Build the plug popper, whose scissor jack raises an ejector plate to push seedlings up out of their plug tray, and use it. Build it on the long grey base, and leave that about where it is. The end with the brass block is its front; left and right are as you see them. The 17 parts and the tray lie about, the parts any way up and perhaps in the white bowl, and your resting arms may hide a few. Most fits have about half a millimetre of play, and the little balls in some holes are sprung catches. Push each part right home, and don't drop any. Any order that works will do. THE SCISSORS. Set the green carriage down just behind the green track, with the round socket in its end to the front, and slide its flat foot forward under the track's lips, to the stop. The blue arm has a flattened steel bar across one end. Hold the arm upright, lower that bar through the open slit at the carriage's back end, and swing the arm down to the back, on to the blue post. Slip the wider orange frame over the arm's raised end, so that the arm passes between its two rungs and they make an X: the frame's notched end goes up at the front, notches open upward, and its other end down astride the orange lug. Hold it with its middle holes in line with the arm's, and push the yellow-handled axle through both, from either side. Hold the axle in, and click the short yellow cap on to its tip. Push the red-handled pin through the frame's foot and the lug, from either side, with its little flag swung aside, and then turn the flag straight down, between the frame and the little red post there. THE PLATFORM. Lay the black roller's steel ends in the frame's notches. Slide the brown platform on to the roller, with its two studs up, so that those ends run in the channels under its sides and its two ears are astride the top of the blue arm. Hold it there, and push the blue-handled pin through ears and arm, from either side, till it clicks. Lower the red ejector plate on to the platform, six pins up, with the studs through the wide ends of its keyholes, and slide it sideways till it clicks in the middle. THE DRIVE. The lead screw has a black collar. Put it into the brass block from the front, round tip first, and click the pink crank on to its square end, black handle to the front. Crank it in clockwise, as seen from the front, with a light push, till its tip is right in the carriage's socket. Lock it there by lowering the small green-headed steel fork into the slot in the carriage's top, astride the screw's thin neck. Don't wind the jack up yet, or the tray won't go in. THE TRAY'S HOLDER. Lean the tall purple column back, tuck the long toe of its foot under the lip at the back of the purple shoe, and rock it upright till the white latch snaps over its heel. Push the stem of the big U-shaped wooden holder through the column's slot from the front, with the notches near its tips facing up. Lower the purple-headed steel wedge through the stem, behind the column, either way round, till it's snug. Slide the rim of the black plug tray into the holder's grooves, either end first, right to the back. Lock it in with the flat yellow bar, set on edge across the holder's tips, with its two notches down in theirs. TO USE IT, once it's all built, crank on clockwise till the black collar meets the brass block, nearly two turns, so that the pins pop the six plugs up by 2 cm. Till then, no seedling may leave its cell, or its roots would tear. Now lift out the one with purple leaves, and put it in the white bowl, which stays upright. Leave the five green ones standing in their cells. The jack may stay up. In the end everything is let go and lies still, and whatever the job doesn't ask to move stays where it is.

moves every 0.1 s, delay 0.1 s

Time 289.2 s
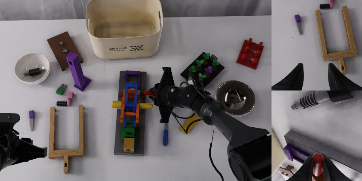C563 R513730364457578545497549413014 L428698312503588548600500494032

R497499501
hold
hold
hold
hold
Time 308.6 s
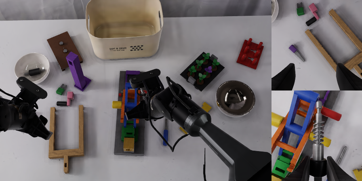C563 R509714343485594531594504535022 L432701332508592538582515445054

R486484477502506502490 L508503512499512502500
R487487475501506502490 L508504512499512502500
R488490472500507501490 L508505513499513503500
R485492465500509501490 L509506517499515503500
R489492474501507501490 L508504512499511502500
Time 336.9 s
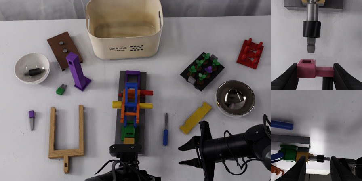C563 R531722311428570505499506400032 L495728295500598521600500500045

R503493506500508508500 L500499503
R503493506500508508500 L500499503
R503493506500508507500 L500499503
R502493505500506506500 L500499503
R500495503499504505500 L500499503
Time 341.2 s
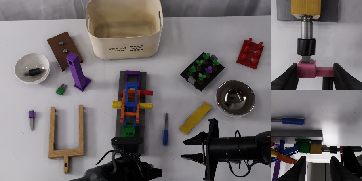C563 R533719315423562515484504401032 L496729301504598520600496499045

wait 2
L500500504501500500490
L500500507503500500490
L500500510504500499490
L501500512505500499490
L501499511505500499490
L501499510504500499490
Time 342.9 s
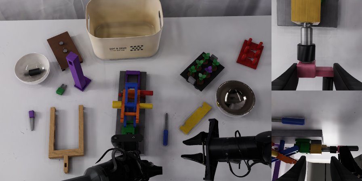C563 R533719315423562515484504401032 L497730303504598521600496500045

L500499502
L500499502
L500499502
L500499502
L500499502
L500500502
L500500502
hold
L500500502
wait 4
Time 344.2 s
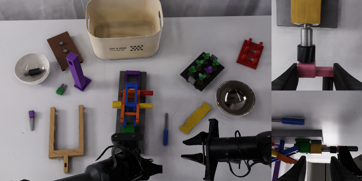C563 R533719315423562515484504401032 L497729303504598519600496500045

hold
hold
L500500499500501500514
L500500499500501500510
L500500500500501500508
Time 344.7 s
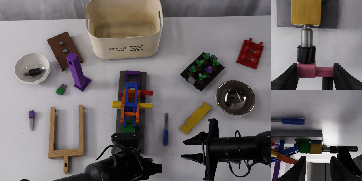C563 R533719315423562515484504401032 L497729303504598519600496500050

hold
L499500498
L500500497
L500500497
L500500497
L500500497
L500500497
L500500498
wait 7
L499500491
L499499485501500500500
L499499483
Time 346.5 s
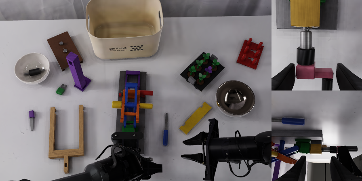C563 R533719315423562515484504401032 L497729303505598520600496499054

L500500484504500501500
L501501488506500501500
L502501490507500501500
L502501492506500501500
L504501495507500501500
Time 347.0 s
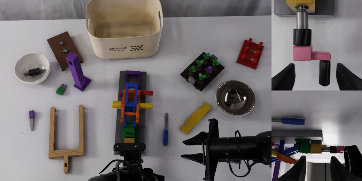C563 R533719315423562515484504401032 L498729298502597525600498498054

L506502497508500501500
L506504499509500502500
L503505499507500502500
L501504500504500501500
L500502500
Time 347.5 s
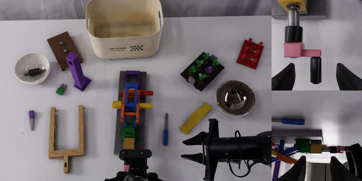C563 R533719315423562515484504401032 L500729297501594535600500497054

L498503499
L498503499
L498503499
L498503499
L498503498
L498503499
L498503498
L498503498
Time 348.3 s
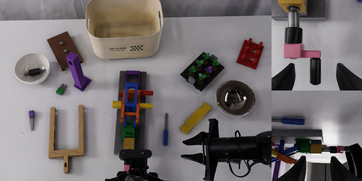C563 R533719315423562515484504401032 L500730297501593536600500497054

L498503498
L499503499
L499503499
L499502499
L499502499
L500502499
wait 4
L500501499500500500460
L499501499500500500460
L499501500500500500460
L499500500500500500479
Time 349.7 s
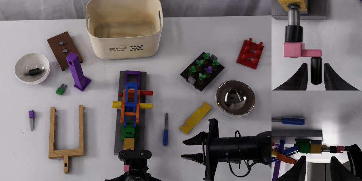C563 R533719315423562515484504401032 L500730297501593536600500497017

L500500500500500500488
L500500500500500500488
L500500500500500500488
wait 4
L500504501
L500508501500500501490
L500510501
L499510502
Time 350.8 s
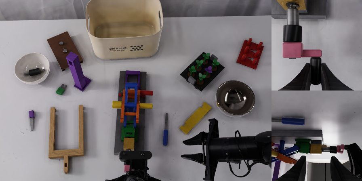C563 R533719315423562515484504401032 L500731297501593536600500497013

L498509502
L497508502
L496508502
L496508502
L495508502
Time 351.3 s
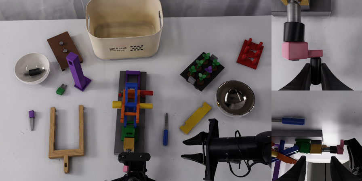C563 R533719315423562515484504401032 L499735297500593536600502497013

L494508502
L493508502
L491508502
L489508503
L486509503
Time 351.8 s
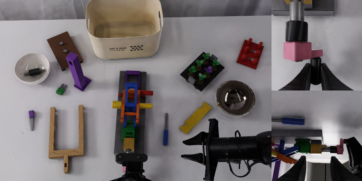C563 R533719315423562515484504401032 L498736297502593537600499496013

L483509503
L481509504499499503490
L481506503499499503490
L479506504499498504490
L476505504499498505490
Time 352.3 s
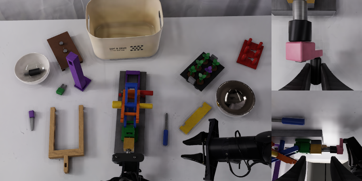C563 R533719315423562515484504401032 L497736297506593537600495495013

L474503504499498506490
L472502504500498507490
L470500505500497507490
L469499505500496508490
L467497505500496508490
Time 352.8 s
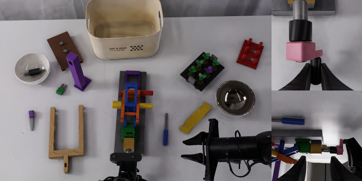C563 R533719315423562515484504401032 L496736297510593536599492492013

L467495506500495509490
L468493506500495508490
L471491506500494508490
L472489506500493507490
L474487506500493507490
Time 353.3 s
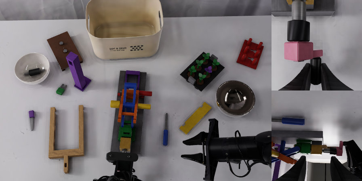C563 R533719315423562515484504401032 L493735297509593535599495490013

L477485506500493506490
L479485507501493506490
L480485507500492506490
L479489507500492506490
L478493507500492506490
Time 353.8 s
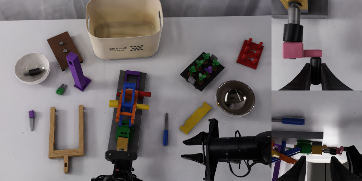C563 R533719315423562515484504401032 L493731297509593536599494489013

L478496507500492506490
L478498507500493507490
L478499507500493507490
L478499508500493507490
L478499508500493507490
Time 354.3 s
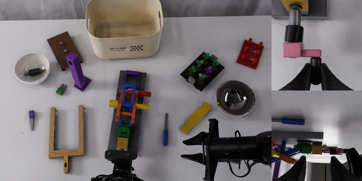C563 R533719315423562515484504401032 L493730297509593536599494489013

L478499507500493507490
L478499507500493506490
L478499508500493507490
L478499507500493507490
L478499507500493507490
L478499508500493507490
L500500500500500500490
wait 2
L498500501
L497500502
L498500501
L498500501
L498500501
L498500501
L502500501500498501490
L506500501500497500490
L510499501500496500490
L512498501500496500490
L513497501500496500490
L515496501500496500490
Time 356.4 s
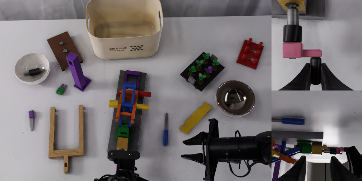C563 R533719315423562515484504401032 L495731297506593536600496493013

L513496501
L515495500500498497490
L518495500500499496490
L520495500500499495490
L520494500500499494490
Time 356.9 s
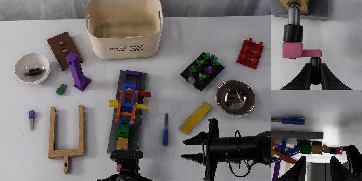C563 R533719315423562515484504401032 L495731297500593536600501497013

L520493500500499493490
L517493500500499492490
L514493500500499492490
L514493500500499492490
L514493500500499492490
L514493500500499492490
L514493500500499492490
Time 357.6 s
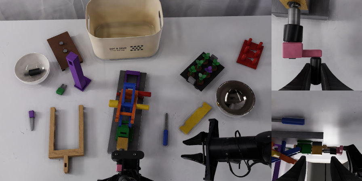C563 R533719315423562515484504401032 L495731297499593536600502497013

L514494500500499493490
L513495500500500494490
L512495500500500495490
L511495500500500495490
L511495500500500495490
L511495500501501495490
L511495501501501495490
L511496500500501495490
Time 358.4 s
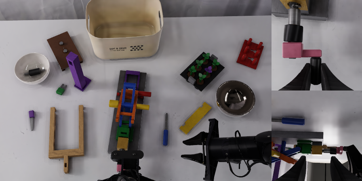C563 R533719315423562515484504401032 L495731297500593536600500498013

L510496500500501496490
L510496500500501496490
L510496500500501496490
L510496500500501496490
L510496500500501496490
L513496500500501499490
L515498501499502501490
L515498500499502502490
L511498500500503501490
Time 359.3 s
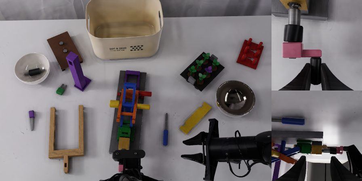C563 R533719315423562515484504401032 L497731297500594535600500500013

L508498500500504501490
L508498500500504500490
L508498500501504500490
L508499500501504500490
L507499500501504500490
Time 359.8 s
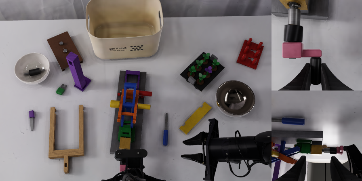C563 R533719315423562515484504401032 L498731297499594534600501501013

L508498500501504500490
L508498500501504500490
L507499500501504500490
L508499500501504500490
L508498500501504500490
L508498500501504500490
L507498500501504500490
L507498500501504500490
L508499500501504500490
L508498500501504500490
L508498500501504500490
L508498500501504500490
L508498500501504500490
L510499500501504500490
L513499499500504499490
L515498499500503499490
L513498500501503498490
L511498500501504498490
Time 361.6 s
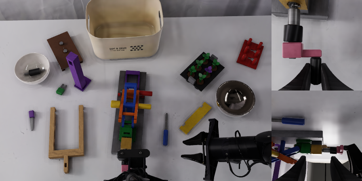C563 R533719315423562515484504401032 L499731297497594534600502501013

L508499499501504498490
L508499499501504499490
L508499499501504498490
L508499499501504498490
L508499499501504498490
L508499499501504498490
L508499499501504498490
L508499499501504498490
L508499500501504498490
L508499500500504498490
L508499500500504498490
L508499500501504499490
L507499500501504498490
L507499500500504498490
L507499500500504498490
L507499500501504498490
L507499500501504498490
L510499499500504498490
L513499499500504498490
L516499499501504498490
L514498499501504499490
L510498499501503499490
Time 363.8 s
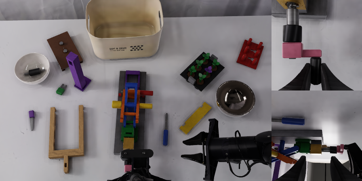C563 R533719315423562515484504401032 L501731297498594534600502501013

L507499499500503499490
L506499499500504499490
L506499499500504499490
L506499499500504499490
L505499499500504500490
L505499499500504499490
L506499499500504499490
L506499499500504499490
L505499499500504499490
L505499499500504499490
L505499499500504499490
L506499499500504499490
L506499499500504499490
L505499499500504499490
L505499499500504499490
L505499499500504499490
L506499499500504499490
L503499500500504499490
L500499500500503499490
L497499500500503499490
L494500501
L492500501
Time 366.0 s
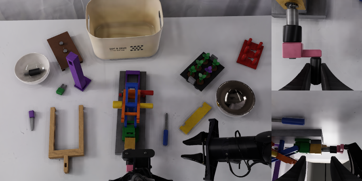C563 R533719315423562515484504401032 L502731297499594534600500501013

L492500501
L493500501
L493501501501502503490
L493501501501502503490
L493500501501502503490
L492500501501502503490
L492501501500502503490
L493500501500502503490
L493500501501502503490
L492501501501502503490
L492501501501502503490
L493501501500502503490
L492500501500502503490
L493500501501502503490
L492501501501502503490
L492500501500502503490
L492500501500502503490
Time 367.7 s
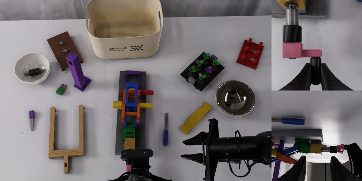C563 R533719315423562515484504401032 L502731297502594534600498501013

L493501501501502503490
L492501501501502503490
L492500501500502503490
L493500501500502503490
L493501501500502503490
L493500501501502503490
L493500501501502503490
L492500501500502503490
L492501501500502503490
L492501501500502503490
L493500501500502503490
L493500501500502503490
L493500501500502503490
L492501501501502503490
L492501501500502503490
L493500501500502503490
L493500501500502503490
L493500501500501503490
L493501501500501503490
L493501501
L493500501
L493500501
L493500501
L493500501
L493500501
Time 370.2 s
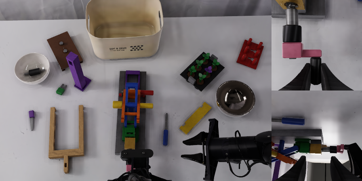C563 R533719315423562515484504401032 L502731297502594534600498500013

L493500502
L494501502
L494501501
L494501502
L494501502
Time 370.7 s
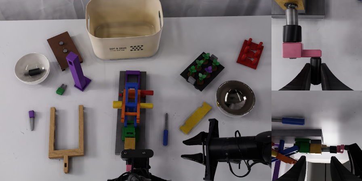C563 R533719315423562515484504401032 L502730297502594534600499498013

L494501502
L494501502
L494501501
L495501501
L496501501
L495502501
L496501503502499502490
L496500505502499502490
L496500505502498502490
L496500505502498502490
L496503505502498502490
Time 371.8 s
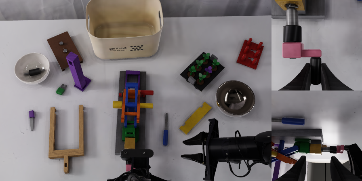C563 R533719315423562515484504401032 L502730297502594534600499498013

L495506505502499502490
L494508505502499502490
L494511505
L493512505
L492513505
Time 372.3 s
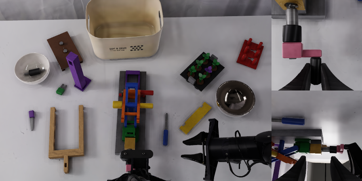C563 R533719315423562515484504401032 L502731297502594535600499498013

L490512505
L489512505501498503490
L490510505500498503490
L491509505500498503490
L491508505500498503490
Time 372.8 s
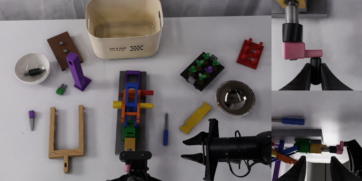C563 R533719315423562515484504401032 L501733297502593536600498497013

L491507505500498503490
L491507505500498503490
L492507505500498503490
L491507505500498503490
L491507505500498503490
L492507505500498503490
L492507505501498503490
L492506505501498503490
L492506505500498503490
L492506505500498503490
L495500504500498503490
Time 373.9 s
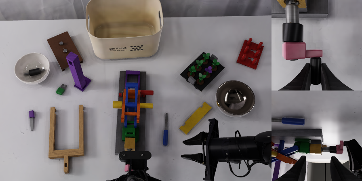C563 R533719315423562515484504401032 L501733297503593536600498498013

L498495503500499503490
L498493504500499503490
L498493506500498503490
L497495506
L497497506
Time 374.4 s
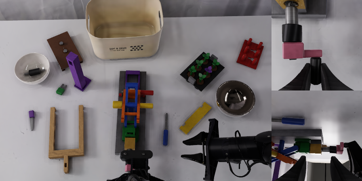C563 R533719315423562515484504401032 L501732297501594535600499498013

L496499506
L496499506
L496499506
L496499506
L496499506
L496499506
L496500506
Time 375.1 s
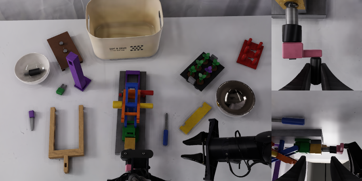C563 R533719315423562515484504401032 L501731297501594534600500498013

L497500505
L497500505
L497500505
L497500505
L497500505
L497501505
L497501505
L497500505
L497500505
L497501505
L497502506
L496504507
L495506507
L495507507
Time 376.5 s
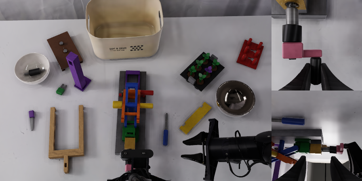C563 R533719315423562515484504401032 L501732297500594534600500499013

L494508507
L493509507
L492509507
L491509507
L490508507
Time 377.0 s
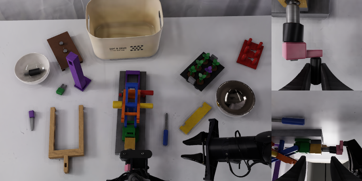C563 R533719315423562515484504401032 L501734298500594534600500499013

L490508507
L491506507
L493504507
L494503507
L494503507
